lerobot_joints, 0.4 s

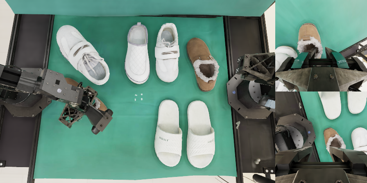R joints 0 -42 36 0 96 -76, 1 -324 249, 1 1 -100, 25 97 1, 37. L joints -11 -1 40 -9 63 28, -76 228 69, -10 23 -97, -81 54 21, 34. Camera -149 10 767, 21 0 -98, 1 -100 0
{"right_j1.pos": 0.0, "right_j2.pos": -42.5, "right_j3.pos": 35.7, "right_j4.pos": -0.1, "right_j5.pos": 96.3, "right_j6.pos": -76.1, "right_grip.pos": 54, "left_j1.pos": -10.8, "left_j2.pos": -0.9, "left_j3.pos": 40.4, "left_j4.pos": -9.3, "left_j5.pos": 62.6, "left_j6.pos": 28.0, "left_grip.pos": 49}

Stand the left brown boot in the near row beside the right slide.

{"right_j1.pos": 0.0, "right_j2.pos": -42.5, "right_j3.pos": 35.7, "right_j4.pos": -0.1, "right_j5.pos": 96.3, "right_j6.pos": -76.1, "right_grip.pos": 56, "left_j1.pos": -11.0, "left_j2.pos": 0.5, "left_j3.pos": 41.5, "left_j4.pos": -9.7, "left_j5.pos": 60.6, "left_j6.pos": 28.3, "left_grip.pos": 50}
